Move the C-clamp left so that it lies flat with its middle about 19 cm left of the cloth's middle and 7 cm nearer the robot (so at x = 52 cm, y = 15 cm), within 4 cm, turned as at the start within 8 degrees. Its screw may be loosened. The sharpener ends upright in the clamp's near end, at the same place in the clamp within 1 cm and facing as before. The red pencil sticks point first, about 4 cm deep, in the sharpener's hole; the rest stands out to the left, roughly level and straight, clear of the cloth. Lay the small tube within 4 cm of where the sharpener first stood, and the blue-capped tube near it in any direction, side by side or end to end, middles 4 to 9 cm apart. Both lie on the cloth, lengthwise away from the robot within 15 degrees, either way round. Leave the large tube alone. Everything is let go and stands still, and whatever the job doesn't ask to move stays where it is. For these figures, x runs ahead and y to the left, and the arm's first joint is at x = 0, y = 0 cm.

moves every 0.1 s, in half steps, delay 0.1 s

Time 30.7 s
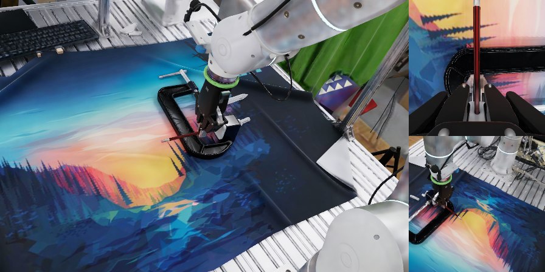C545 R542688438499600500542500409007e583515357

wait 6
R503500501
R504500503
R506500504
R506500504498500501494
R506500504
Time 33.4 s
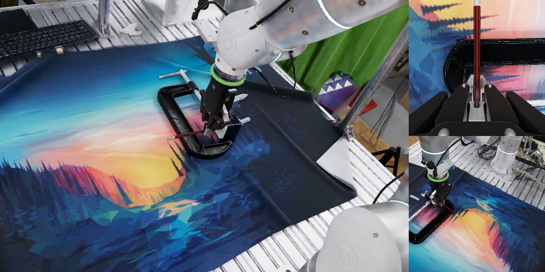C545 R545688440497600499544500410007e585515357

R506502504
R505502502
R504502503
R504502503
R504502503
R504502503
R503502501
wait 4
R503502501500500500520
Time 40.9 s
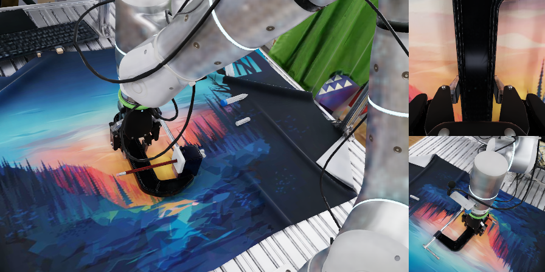C545 R497697417506600501410506457047e554521354

R413486414
R419486420
R434488437
R444488452500498504490
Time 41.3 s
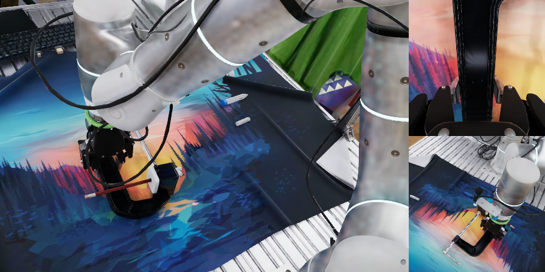C545 R483697400506600501410506456047e550520349

R460496473
R471504488
R483508497
R487508502
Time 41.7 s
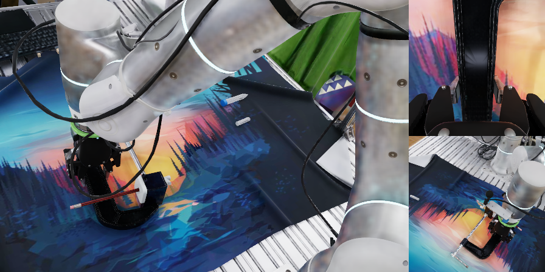C545 R478698394505600501410505456047e548521347

R488502504
R491496505
R490494507503500501528
R490492507503500501528
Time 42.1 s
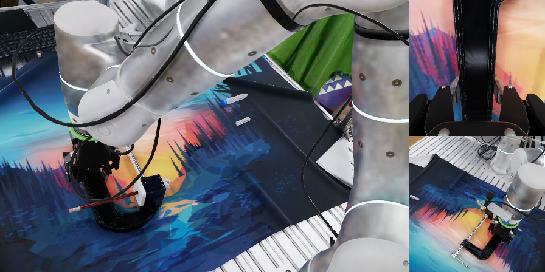C545 R478700394505600501410505456047e546522348

R489492505501498502528
R493494504501500502519
R496496502501500502505
R499496503
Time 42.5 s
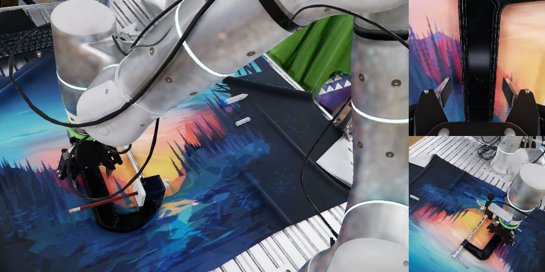C545 R477699394505600502411505455075e546522347

R499496503
R499496503
R499496503
R497496504
R497496504
R499496503
R499496503
R499496503
R497496504
R497496504
R499496503
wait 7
R500486500
R500472500
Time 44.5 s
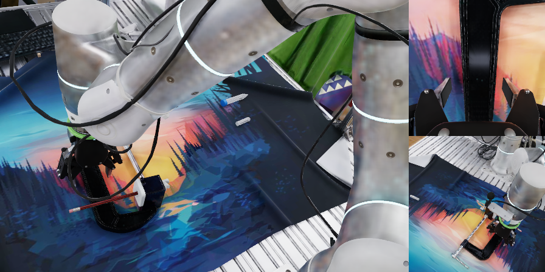C545 R477698394505600502411505455075e547521347

R503442505500504500463
R507422510499506503463
R525432532500514504465
R551454548502524504484
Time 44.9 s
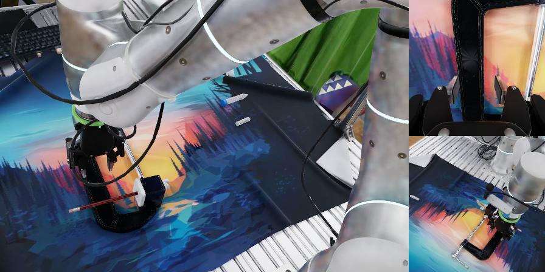C545 R480688396505600501409505458046e554517345

R584482563501534502500
R605498570498538501500
R611502576500540500500
R610502579500540500500
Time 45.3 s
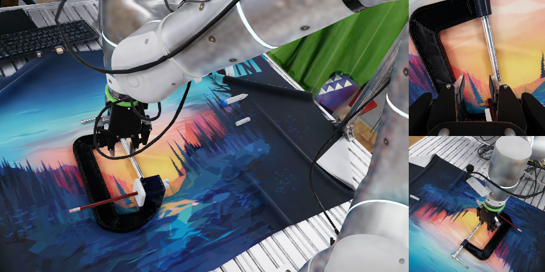C545 R495684408503600500402503479039e562514344

R608502575500540500500
R609502577500540500500
R608502575501540502500
R609502577501540502500
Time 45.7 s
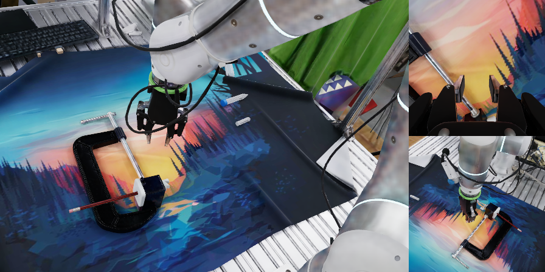C545 R515685423503600500400503506039e566514346

R611502576500540500500
R609502577500542500500
R607502578500540500500
R607504578500540500500
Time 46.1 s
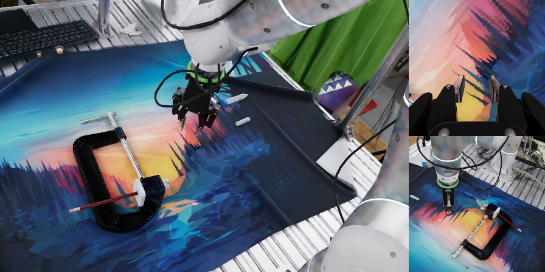C545 R535684437502600499406502533039e569514350

R608504580500542500500
R608504580500540500500
R609502581503540501500
R608502580503540501500
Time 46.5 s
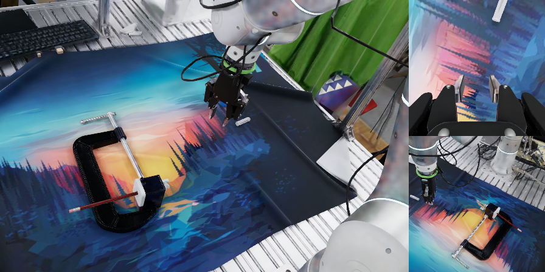C545 R555685452501600499418501558039e570517357

R599504571500536500500
R590504566500532500500
R561502550502522499500
R540502534502514499500
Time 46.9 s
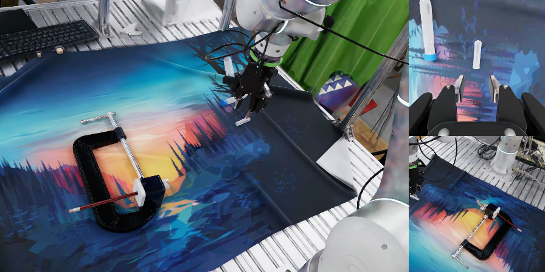C545 R573685464500600499434500575039e570520365

R515504512500506500500
R505504504
hold
R499504498
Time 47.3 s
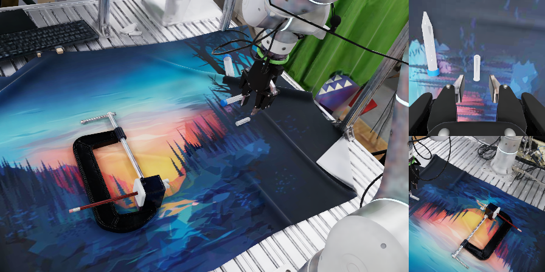C545 R577685468500600500437500577039e570521367

R500504496
R500504496
R499504498
R499504498
R501504497
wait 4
R499512498
R499522498
R499542498
R500560496
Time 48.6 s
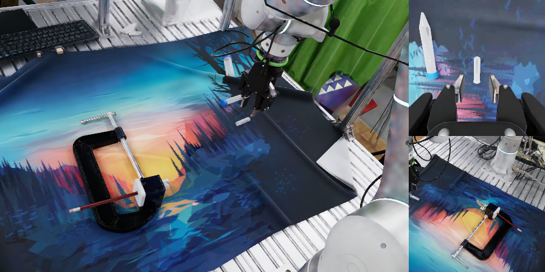C545 R577687468500600501438499578039e569523368

R498560492
R499550489
R497534495
R496526497
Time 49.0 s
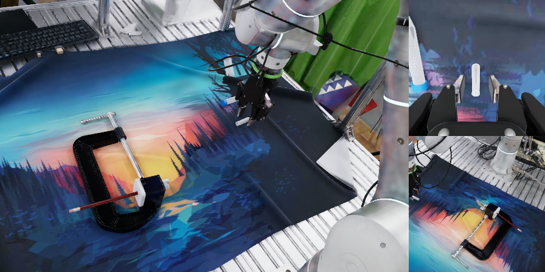C545 R577697467500600500438500578039e567527374

R495516498500500500462
R496508500500500500462
R496502500500498500465
R496500500500498500483
